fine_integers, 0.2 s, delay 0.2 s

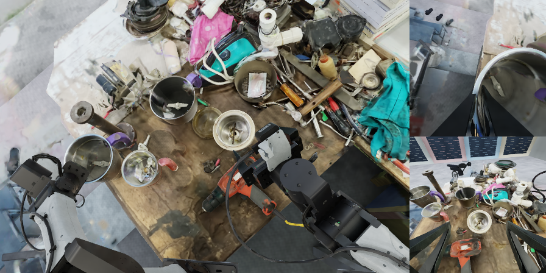R 322 75 290, 72 56 -41, 61 -79 -3, 97. L 260 592 160, 34 39 -85, 83 -55 8, 10. Camera 167 72 915, 26 18 -95, 3 -98 -17
32203,7505,29019,-22488,-7431,-14358,9706,26009,59152,16033,-24989,-13889,-7585,959

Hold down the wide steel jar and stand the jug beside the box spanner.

32197,7499,29001,-22497,-7410,-14342,9816,25922,59094,15717,-25078,-13910,-7370,3422
